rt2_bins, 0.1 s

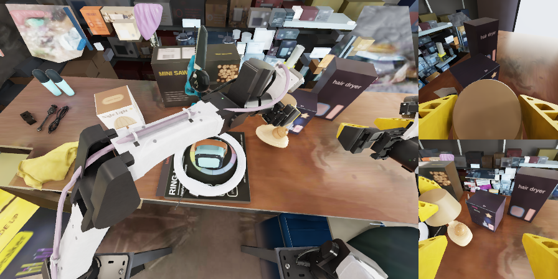R 292 -392 251, 93 13 -35, 14 -99 0, 93. L 405 -242 221, 38 -87 -32, -91 -40 0, 75. Camera 63 -7 548, 54 -2 -84, -2 -100 1

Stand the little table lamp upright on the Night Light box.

0 128 128 128 128 128 128 0 128 129 129 128 128 128 164
